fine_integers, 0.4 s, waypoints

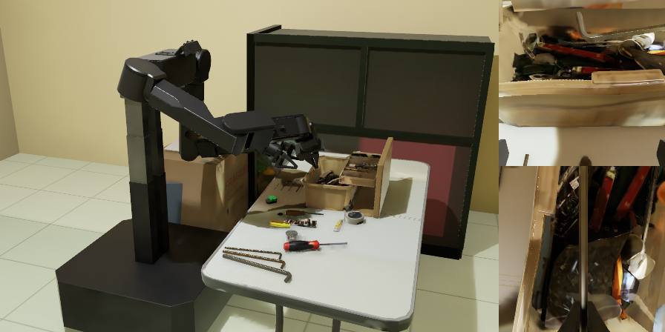R 539 92 147, 22 39 -89, 93 18 31, 5. L 437 230 98, 92 -1 -38, -1 -100 0, 99. Camera 936 -1734 818, -32 88 -34, 94 34 0
53886,9151,14655,-18386,-23588,-7039,496,43698,23016,9848,26111,-185,17412,9936

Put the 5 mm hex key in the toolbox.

55404,10314,15552,-18157,-23940,-7246,26,43602,23118,9650,26112,-185,17413,9911
